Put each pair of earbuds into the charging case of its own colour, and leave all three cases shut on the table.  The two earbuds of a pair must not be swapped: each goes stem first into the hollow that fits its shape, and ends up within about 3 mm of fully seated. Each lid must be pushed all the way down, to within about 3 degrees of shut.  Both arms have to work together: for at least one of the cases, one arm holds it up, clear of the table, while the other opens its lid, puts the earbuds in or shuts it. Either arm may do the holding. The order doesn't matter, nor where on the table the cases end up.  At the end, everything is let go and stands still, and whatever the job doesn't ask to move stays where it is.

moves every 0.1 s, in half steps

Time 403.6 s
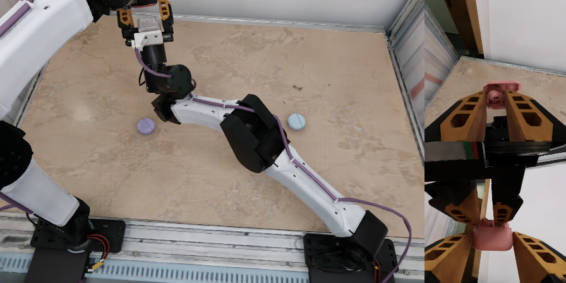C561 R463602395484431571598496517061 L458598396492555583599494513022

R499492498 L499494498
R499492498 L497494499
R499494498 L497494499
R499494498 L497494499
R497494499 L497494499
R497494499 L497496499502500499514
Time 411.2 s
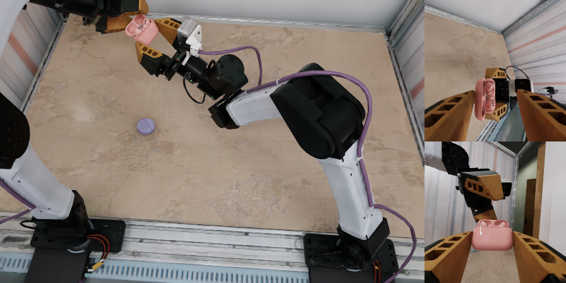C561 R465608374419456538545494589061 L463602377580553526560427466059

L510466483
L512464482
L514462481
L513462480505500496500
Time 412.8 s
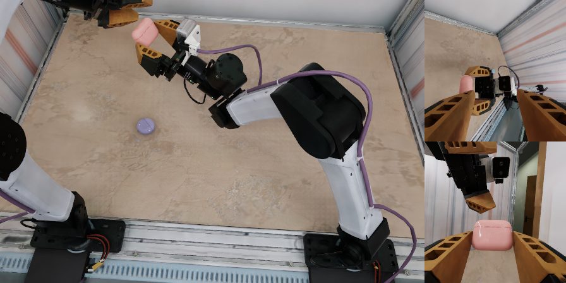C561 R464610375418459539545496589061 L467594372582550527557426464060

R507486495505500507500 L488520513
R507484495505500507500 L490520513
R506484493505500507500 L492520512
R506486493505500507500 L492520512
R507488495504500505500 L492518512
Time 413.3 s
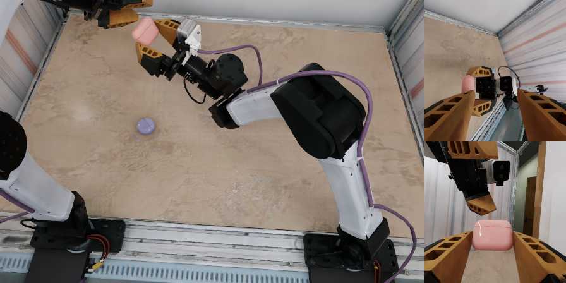C561 R465609375418458539545495589061 L467595373582550527557426465060

R506490498 L493516509
R504494499 L495510504
L496506501
L498504501
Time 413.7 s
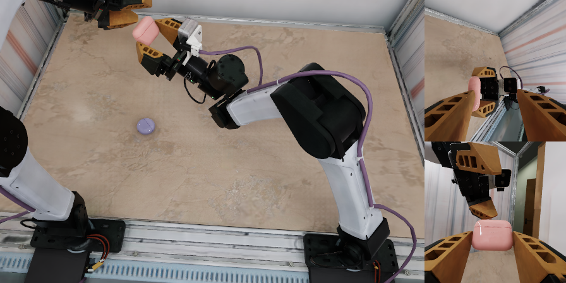C561 R465608375419456538545495589061 L466596374582551527558426466060

hold
hold
hold
hold
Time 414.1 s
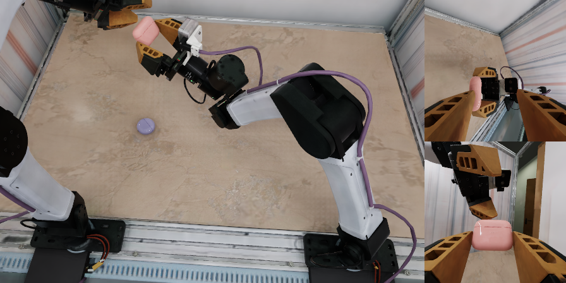C561 R465608375419456538545495589061 L466596374581552527559426467060

R498500501 L497496499
L494492502502498499500
R495508504496500495500 L487482505506496498500
R494516507494500491500 L480472510507492497500
R492538507489500483500 L478464511509492496500
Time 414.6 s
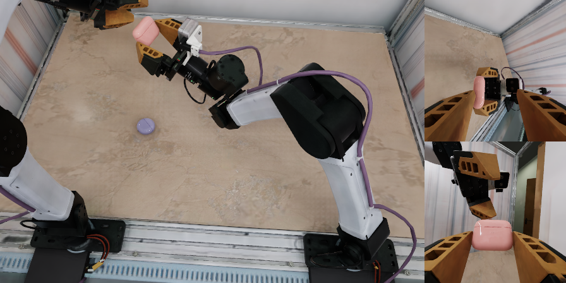C561 R465609375418457538545495589061 L464596375580552530559426468060

R488556509483500473500 L482456509512492497500
R490574508476500462500 L491458506510494498500
R493582505476500456500 L496466501507496497500
R498588501476500451500 L499474498506498498500
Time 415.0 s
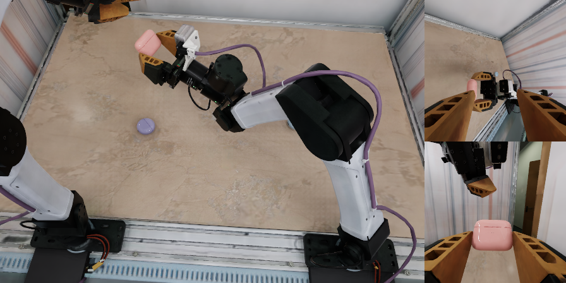C561 R465619375414474543545500589061 L462594376580551533560427467060

R502598499477500449500 L499478498
R507608495477498447500 L499478498
R510614494476496445500 L499478498
R516616491474496446500 L499480498
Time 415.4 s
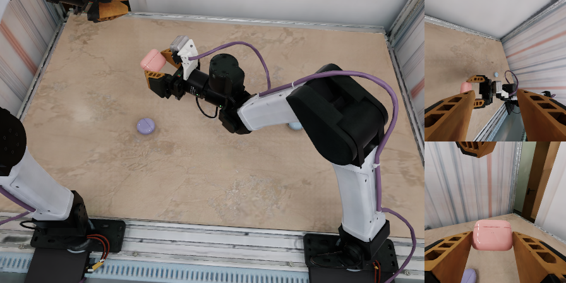C561 R466633374411500546546502589061 L462593376580550533560427467060

R520612490475496448500 L501484497
R516582491483496462500 L501488497
R517582489484496461500 L501492497
R521584487482496460500 L501492497
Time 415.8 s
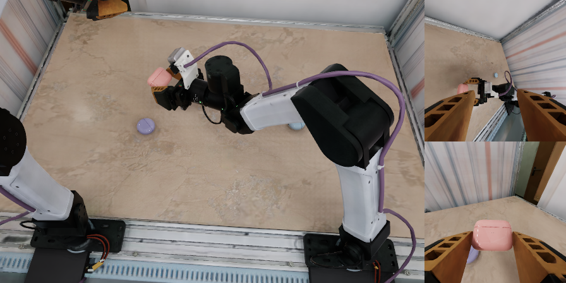C561 R468646373413522545546504588061 L462592376580550534560427467060

R520566490487494467500 L501494497
R522570489485496463500 L501494497
R525576488484496459500 L501494497
R528580489482496455500 L501494497
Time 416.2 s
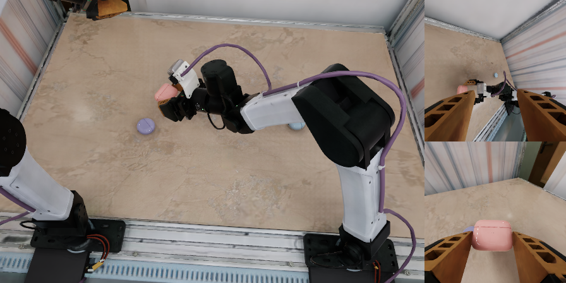C561 R471658370419541541547505588061 L462592376580550534560427467060

R527576491482496455500 L501496497
R516546498490496470500
R509538501494494474500
R509542501494494474500
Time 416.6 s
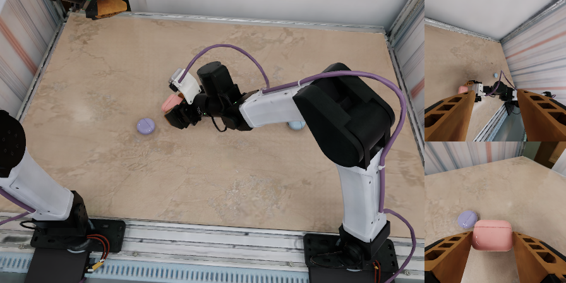C561 R474665368426556537547504588061 L462591376580550535560427467060

R503544503496492478500
R501548504496492480500
R500556500496492484500
R502564499495494487500
